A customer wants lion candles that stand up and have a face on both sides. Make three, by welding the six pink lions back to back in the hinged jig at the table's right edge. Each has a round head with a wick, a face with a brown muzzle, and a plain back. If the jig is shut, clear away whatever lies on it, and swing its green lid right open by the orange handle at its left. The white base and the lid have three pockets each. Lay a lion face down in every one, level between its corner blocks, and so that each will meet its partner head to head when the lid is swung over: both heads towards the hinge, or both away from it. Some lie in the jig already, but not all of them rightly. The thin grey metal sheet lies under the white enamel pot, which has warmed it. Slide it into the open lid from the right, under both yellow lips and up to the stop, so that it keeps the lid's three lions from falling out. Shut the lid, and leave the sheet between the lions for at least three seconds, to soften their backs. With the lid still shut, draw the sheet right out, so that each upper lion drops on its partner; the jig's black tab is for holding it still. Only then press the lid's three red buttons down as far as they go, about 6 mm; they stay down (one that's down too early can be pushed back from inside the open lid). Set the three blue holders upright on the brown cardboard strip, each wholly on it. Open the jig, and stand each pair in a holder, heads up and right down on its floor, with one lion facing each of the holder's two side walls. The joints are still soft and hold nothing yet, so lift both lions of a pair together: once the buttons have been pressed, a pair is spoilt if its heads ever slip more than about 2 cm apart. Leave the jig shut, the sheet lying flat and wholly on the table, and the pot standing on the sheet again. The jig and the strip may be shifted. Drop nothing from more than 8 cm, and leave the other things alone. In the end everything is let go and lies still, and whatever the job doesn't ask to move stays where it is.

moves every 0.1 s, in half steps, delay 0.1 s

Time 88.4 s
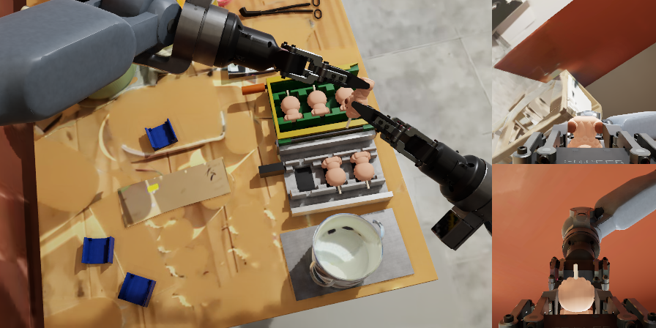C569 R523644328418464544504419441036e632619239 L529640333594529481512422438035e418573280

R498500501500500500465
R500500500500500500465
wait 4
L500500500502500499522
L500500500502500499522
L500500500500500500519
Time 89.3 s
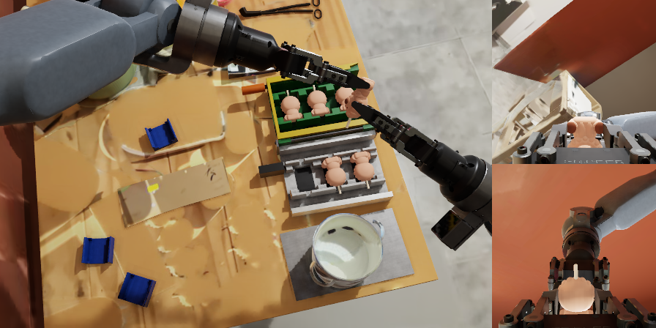C569 R523644328418464544504419441036e632619239 L529640333594529482511423438050e418573280

L501500497500500500506
hold
hold
hold
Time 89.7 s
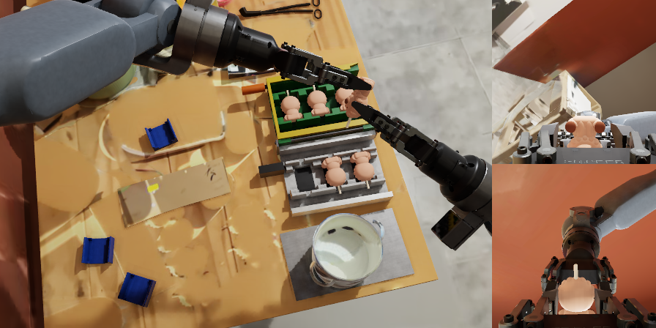C569 R523644328418464544504419441036e633618237 L529640332594529481511422438055e417573279

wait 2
R512504497499500496490 L476492506
R524510494496500491490 L453486512
R515526497491502479490 L433494508503500505500
R496536498490502470490 L430506498506500513500
R491518494495502482490 L455504496504500509500
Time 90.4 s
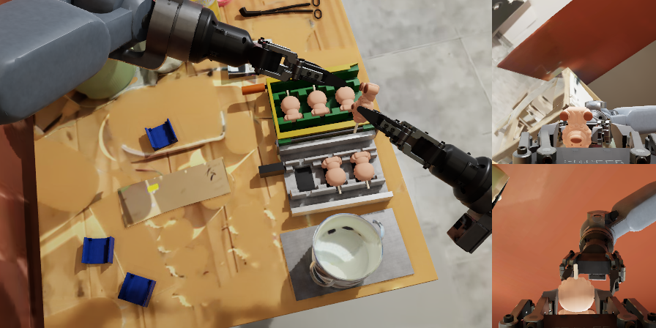C569 R525650328414479546491416446036e634618231 L517639333593533482514425436055e414571276

R494516494495502482490 L471522481509502513500
R490532495490500473490 L465544465512504523500e513458468
R492520495494500480490 L469536470510502520500e518458469
R491520494494502480490 L469540467511504521496
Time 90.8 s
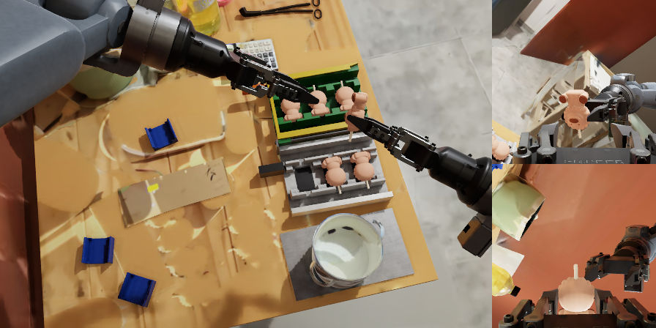C569 R523655327412495548478416450036e635617225 L511644329588545484522432430055e413565270

R490532495490502473490 L463550462515504526500
R488520493493500478490 L472538468511502521500
R490518495494500480490 L473538465510504520500
R491528497493502474490 L465548461514504525500
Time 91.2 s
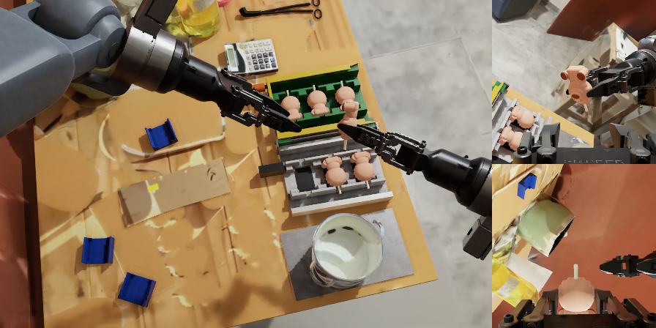C569 R522662327414514549462418457036e636617222 L505653323579560487530443424052e414559263

R491520497495500477490 L471538466511502521500
R488518493494500480490 L472538464511504521495
R488528496493502474490 L463550462514504525495
R486520493493500478490 L470540465510504520500
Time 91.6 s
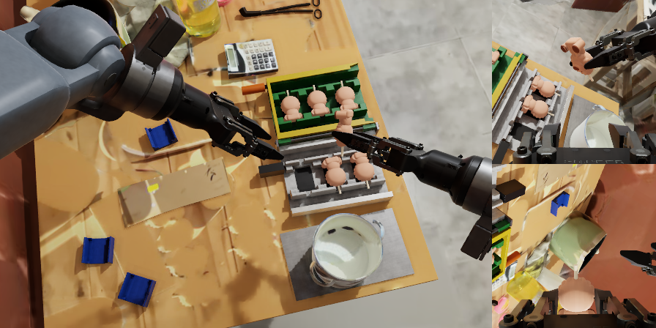C569 R521669326419533549447424463036e636616223 L498662316568573493537457418049e416553256

R487518494493498478490 L469540463511504521500
R489528498493500474490 L463548462515504526500
R486518497494500480490 L470540462511504521500
R486522493493500478490 L469540463510502520500e497488473
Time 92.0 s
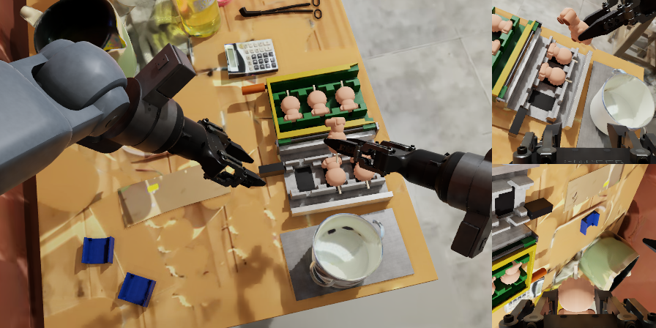C569 R519674326426548547435432467036e634612228 L492670309556583498540471413048e418549250

R490530495491500472490 L462546463514502525500e496488472
R487520494493498478490 L470538462510504520500
R488522496493500478490 L471540459510504520494
R488530496493502474490 L465546461514504525494
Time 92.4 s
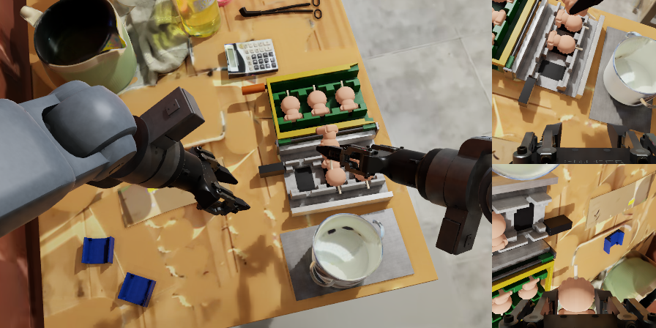C569 R518681325437564544423442473036e631606236 L485679304543590507543487411047e419546245

R485520495495500477490 L468540461510504522500e498496487
R488526496493500474490 L474532467508504519500e484502494
R489536498489500469490 L479530471508502516500
R484538498490500466490 L486520478504502509500
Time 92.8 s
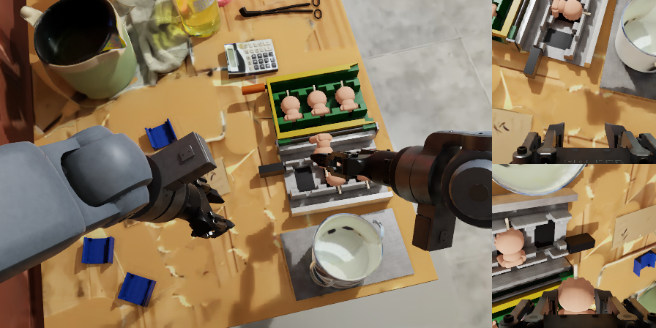C569 R516689324452578539412458477036e623598249 L479686298529595514542500409043e419545243

R487538502489502464490 L495508489e481508503
R484538498489500464490 Le473512506
R488534503491500468490
R492522503494500480490
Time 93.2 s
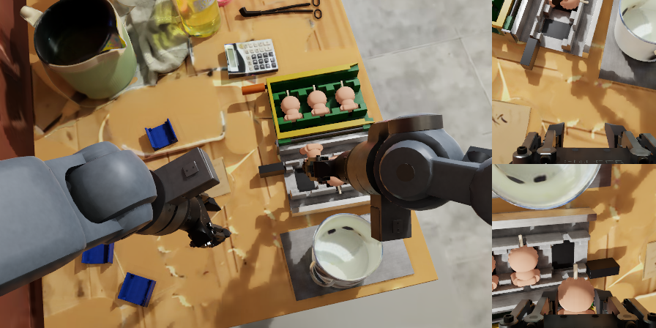C569 R514696323471590533405477480036e611589263 L479687297528595513541500409043e417546243

R492518503495500484490
R496520501494502483490
R491520501495500484490 Le487506502
R494516502497500488490 Le487506502
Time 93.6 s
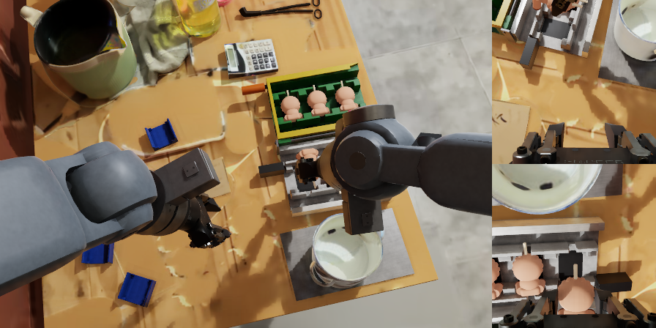C569 R513701323485595528402490482036e598585273 L478687297528595513541500409043e417546243

R496512501498500489490
R494510502497500492490
R494510502496502491490
R496510501496502491490
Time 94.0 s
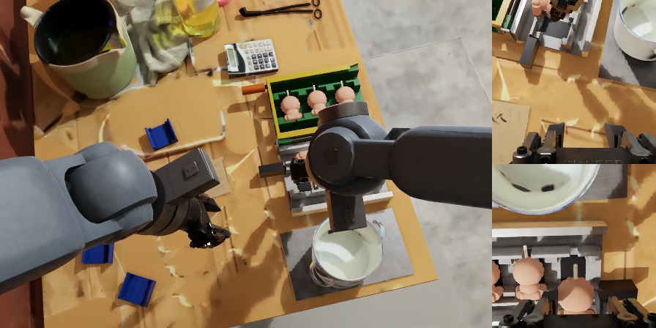C569 R513704323493596526401497483036e592584277 L478687296528595513541500409043e416547243

R493510500497500492490
R496506501
R496502501
hold
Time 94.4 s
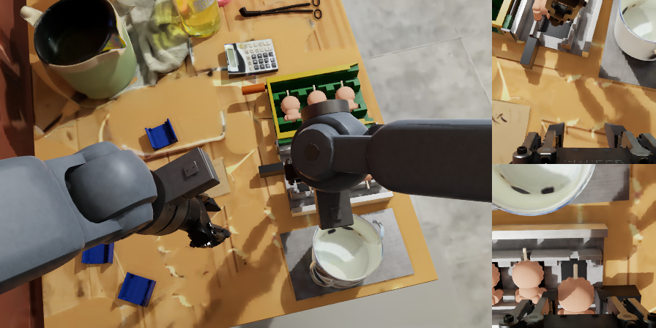C569 R512705323496597525401501483036e587584280 L478687297528595513541500409043e416547243

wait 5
R502514499500498500490
R503530501
R503538498499498498490
R503538498499496498490
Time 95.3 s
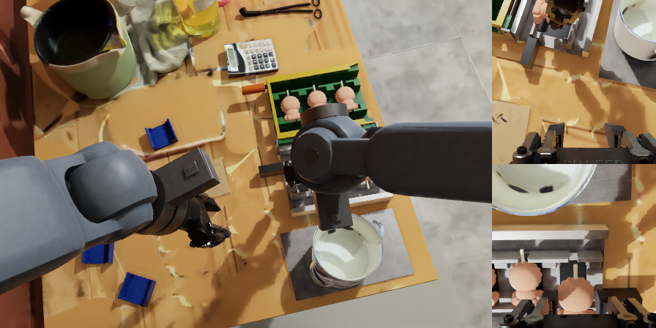C569 R512708323496597525402501482036e587585281 L478687297528595513541500409043e416547243

R503532501
R504528499
R503526501
R502526499
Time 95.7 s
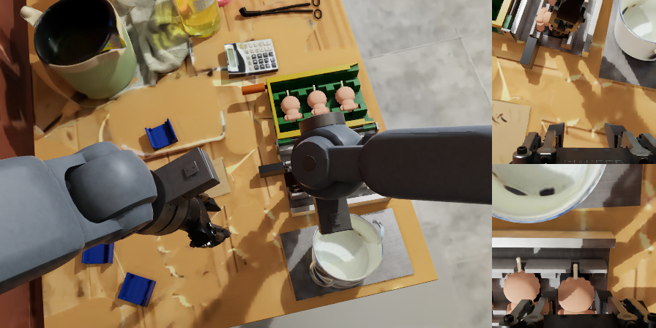C569 R512714323496597525402501480036e586588283 L478687297528595513541500409043e416547243

R503516501
R500506500
R500502500500500500514
R500502500500500500509
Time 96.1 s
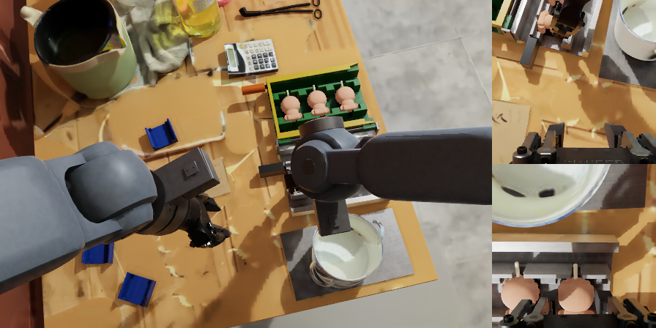C569 R512717323496597525402501480036e585589284 L478687297528595513541500409043e416547243

R500502500500500500506
hold
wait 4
R500482500
R500464500
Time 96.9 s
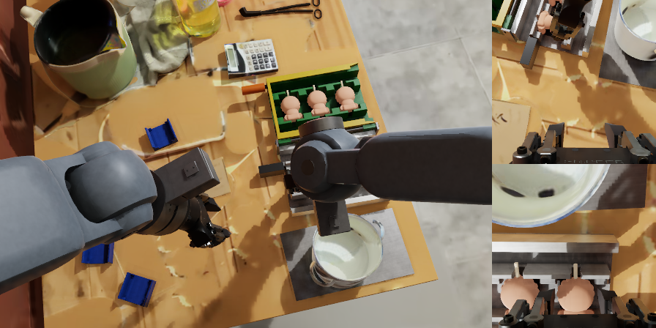C569 R512716323496597524402501480044e586588283 L478687297528595513541500409043e416547243

R504440502
R509428503
R506444506
R512468504494512509500 L524502501
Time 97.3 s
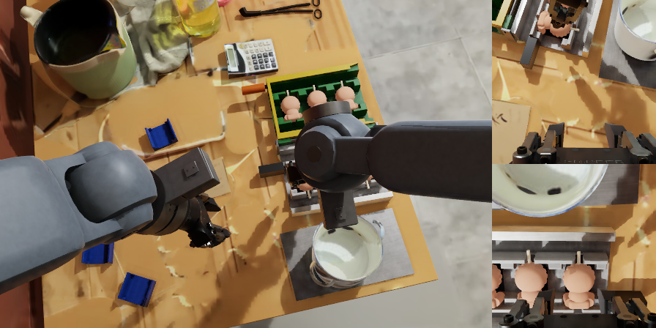C569 R513705324496597525402501481044e589584279 L478687297528595513541500409043e417547245

R520482501486524516500 L550506503499500498500
R528482513486526516500 L565508505498500497500
R528488510485524514500 L570508509497500495500
R525490510489520512500 L560506508e514518543
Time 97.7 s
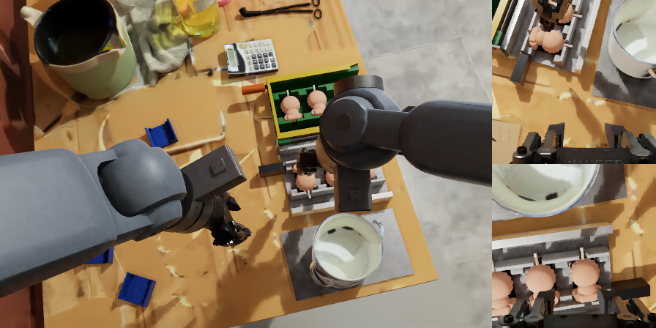C569 R518702323489598515401490498044e596584274 L490688298530595512542498409043e422548250

R525492510489520512500 L560506508498500497495e511520546
R528492506487522513500 L568506506495500496495
R527492509490518511500e535518480 L559506507
R527492509490518511500e535520480 L559506510498500497500
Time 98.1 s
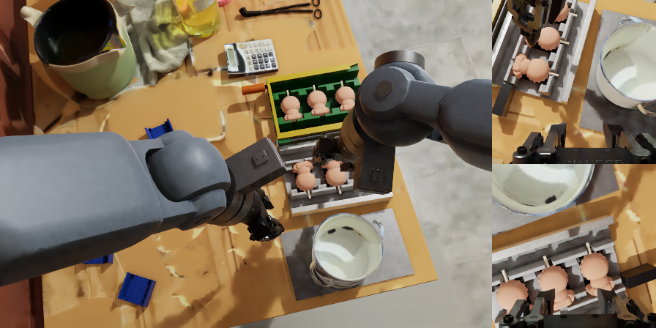C569 R523701325483598509402482512044e602586270 L503690299532594510541496409039e426551259

R526492507488522515500 L568508509e516528547
R524492508489520512500 L560508508498500497500e506532546
R530494506487522513500 L558506505495500496500
R536492508484526515500 L558506508496500498500
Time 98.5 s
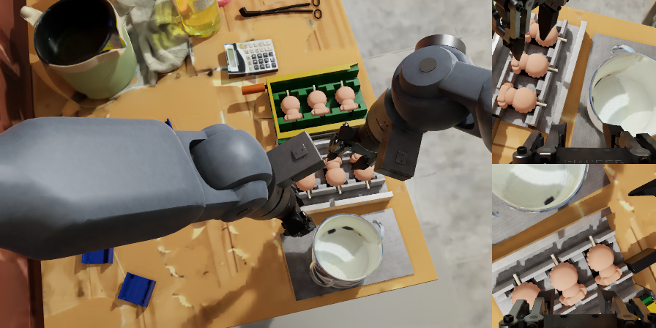C569 R527699325474596503408474528044e609590266 L515691300533594508542493409039e430556266

R545492511482530516500 L537502505e503522527
R541490512483528518500 L509500503e477520520
R543492510481530519505
R543492510481530519505
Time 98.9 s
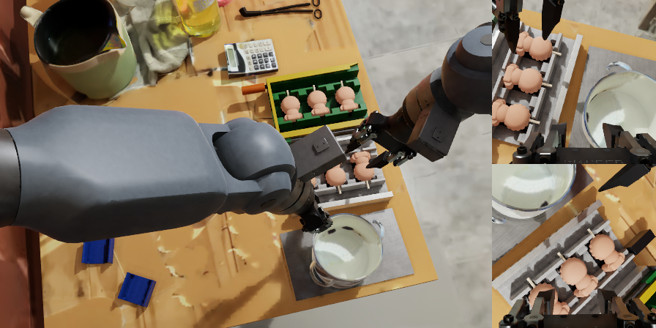C569 R535697327461592497420468551044e615594261 L519692301534594507541492409039e431559271

R543492510482530516500
R543492510482530516500 Le484510508
R541492512483528518500 Le482512509
R543494510483528518500
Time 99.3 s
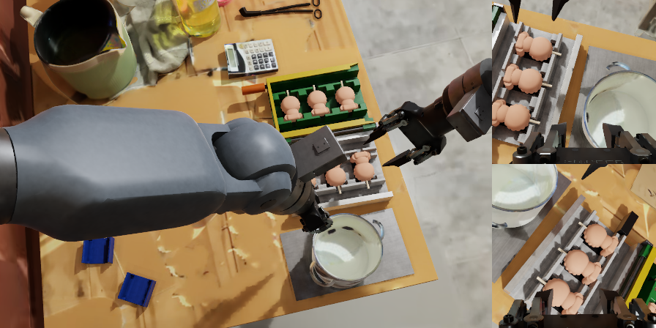C569 R541696328450586495435466568048e619597257 L519692301534594507541492409039e430560271

R543494510482530516500
R544492509482530516500e524532475
R544492509482530516500e524534475
R541490512483530518500
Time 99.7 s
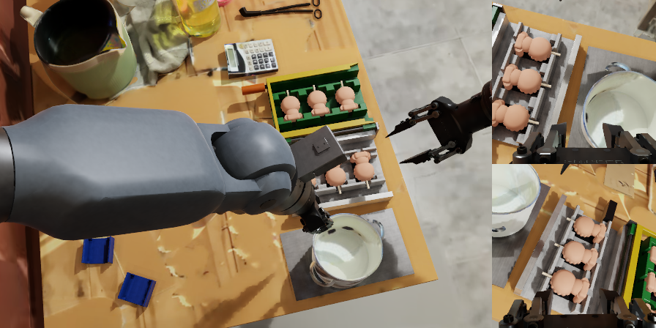C569 R551694330437577496458471586048e624603252 L519692301534594507541492409039e429560272

R539488513483528518500
R541490512483528518500
R543492510483530518500 Le492506505
R543494508481530519500 Le492506505
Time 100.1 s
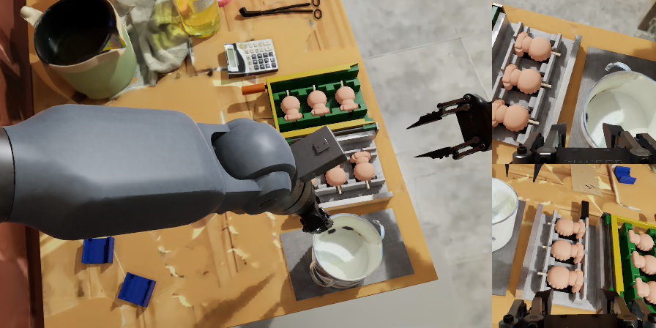C569 R557692332428569500478477595048e627606249 L519691301534594507541492409039e429560272

R543494508480528518505
R540494507484526515505
R528496506489518509500
R521498503491514508500
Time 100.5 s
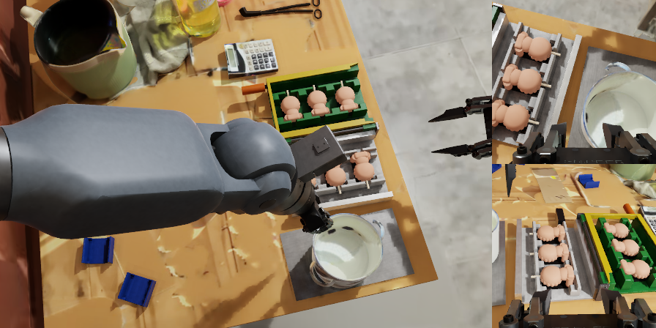C569 R565691334420560507500488599052e629610245 L519691301534594507541492409039e428561272

R517494504492514510500
R521496503491514508500
R517496501493510507500
R513496501496508505500
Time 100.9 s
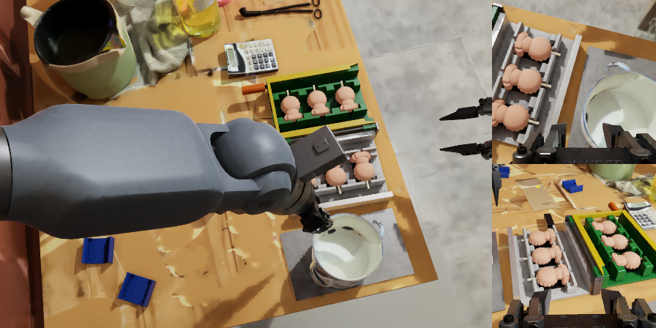C569 R568689335418556511509494599052e630611243 L519692301534594507541492409039e428561272

R513498501496508505500
R513496501494508506500
R514498500494510506500
R513498501496508505500
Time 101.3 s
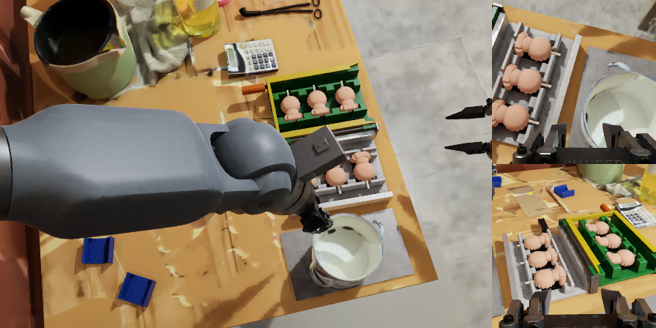C569 R570689335416553514515498599052e631612242 L519692301534594507541492409038e428561272

R507498500
R502498499
hold
hold
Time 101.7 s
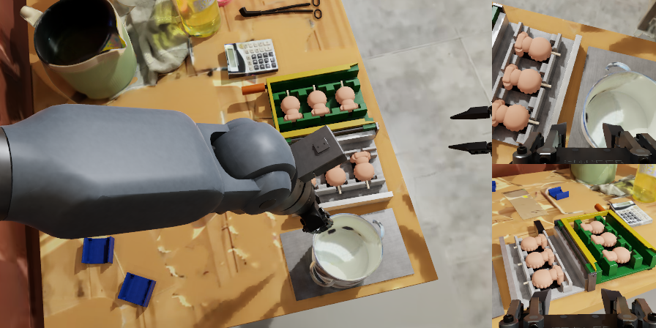C569 R571689335416552515517499599052e631612240 L519692301534594507541492409038e429562273

R498504494508500497500 L508518502
R498510487517502496500 L517536504
R495516474527502494500 L518544502
R493522467533502493500 L515540505
R488522463536500493500 L513536506e503536534
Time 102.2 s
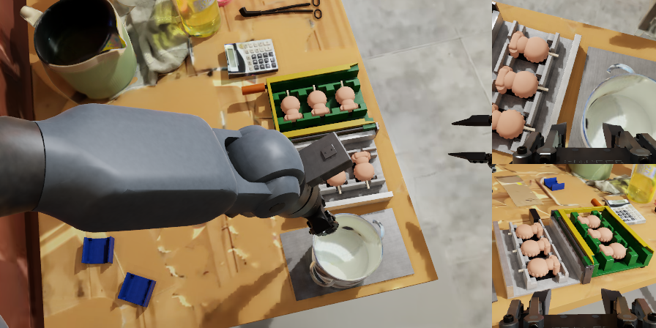C569 R572693332420554527519480596052e634615229 L523699302534594507541492409039e432566278

R487522461536500493500 L512534504e496540534
R488520463536502493495 L509518499
R488520463536502493495 L504504499
R486520464536502493494 L503498501502500499461
